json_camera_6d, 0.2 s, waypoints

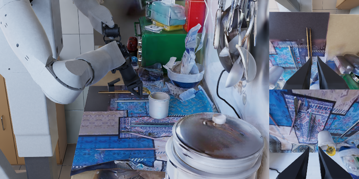R 19 20 1544, 41 80 44, -16 -41 90, 26. L -108 -97 1879, 1 91 42, -3 -42 91, 15. Camera 809, 0 -91 -42
{"right": {"position": [0.019, 0.020, 1.544], "rotation": [-0.897, 0.441, 0.039, -0.163, -0.412, 0.896], "gripper": 0.026}, "left": {"position": [-0.108, -0.097, 1.879], "rotation": [-1.000, 0.019, -0.022, -0.028, -0.420, 0.907], "gripper": 0.015}}

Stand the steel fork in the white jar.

{"right": {"position": [0.025, 0.040, 1.532], "rotation": [-0.975, 0.222, 0.000, -0.094, -0.414, 0.906], "gripper": 0.027}, "left": {"position": [-0.108, -0.096, 1.877], "rotation": [-1.000, 0.017, -0.025, -0.030, -0.422, 0.906], "gripper": 0.015}}
